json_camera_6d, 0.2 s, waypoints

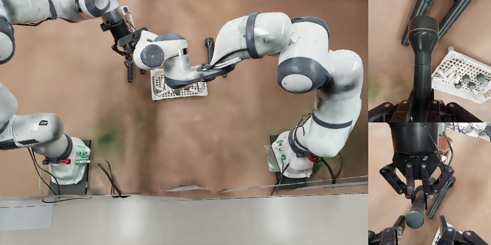R -202 -285 1015, -31 -25 92, 86 -49 15, 54. L -240 -306 1086, 28 69 67, 85 -51 16, 22. Camera 1112, -1 -31 -95
{"right": {"position": [-0.202, -0.285, 1.015], "rotation": [-0.416, -0.832, -0.366, 0.856, -0.495, 0.152], "gripper": 0.054}, "left": {"position": [-0.240, -0.306, 1.086], "rotation": [-0.450, -0.522, 0.724, 0.847, -0.506, 0.162], "gripper": 0.022}}

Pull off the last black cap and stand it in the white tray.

{"right": {"position": [-0.215, -0.288, 1.019], "rotation": [-0.428, -0.822, -0.376, 0.844, -0.513, 0.159], "gripper": 0.054}, "left": {"position": [-0.240, -0.306, 1.086], "rotation": [-0.451, -0.521, 0.725, 0.847, -0.506, 0.162], "gripper": 0.000}}
